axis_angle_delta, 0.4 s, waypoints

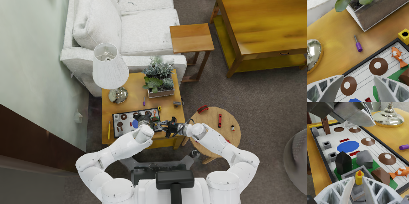R 427 -9 86, 36 79 -50, 91 -42 -1, 18. L 496 97 129, 71 1 -71, -36 -86 -37, 39. Camera 17 59 1433, 40 -2 -92, -7 -100 -1

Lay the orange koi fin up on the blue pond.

right position: -0.1 -0.1 0.0; rotation: -0.58 0.80 0.14 0.1; gripper: 1.8
left position: 3.4 -6.0 -4.4; rotation: -0.37 0.74 0.56 26.6; gripper: 3.4
